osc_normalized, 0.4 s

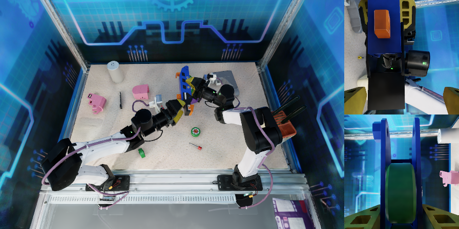R 397 -68 248, 46 88 14, 3 14 -99, 33. L 253 -37 267, 56 -83 -3, -6 -8 99, 76. Camera -164 -8 951, 49 1 -87, 0 -100 -2

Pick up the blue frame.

[0.000, 0.000, 0.000, 0.000, 0.000, 0.000, 0.59, -0.025, 0.034, 0.008, -0.001, 0.002, 0.000, -0.65]
